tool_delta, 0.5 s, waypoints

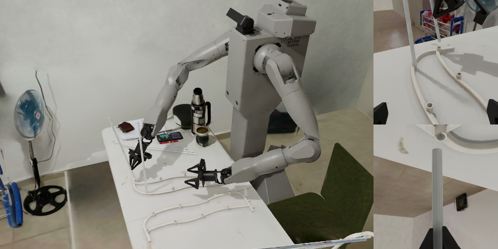R -302 1295 1471, -43 75 -51, 77 0 -64, 8. L 7 1306 1415, -97 15 17, 17 0 99, 89. Camera 1421, 0 56 83, 100 0 0

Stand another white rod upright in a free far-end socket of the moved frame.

R508505506500500501492 L500500500500500500501
